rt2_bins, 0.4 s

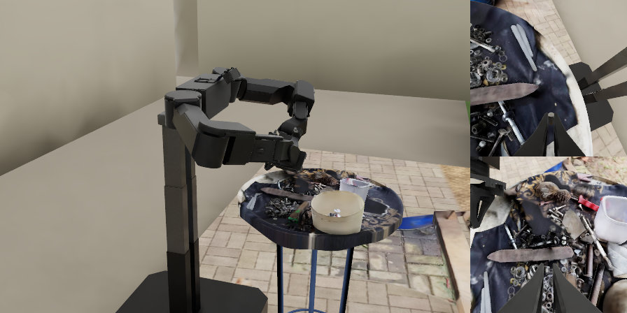R 474 -103 148, 12 76 -64, 98 -20 -5, 10. L 340 34 83, -36 -62 -70, -92 36 15, 6. Base. Camera 799 -1735 790, -30 89 -34, 95 31 0

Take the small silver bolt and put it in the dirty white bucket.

0 83 133 124 177 117 139 231 126 127 139 78 131 152 251 128 128 128
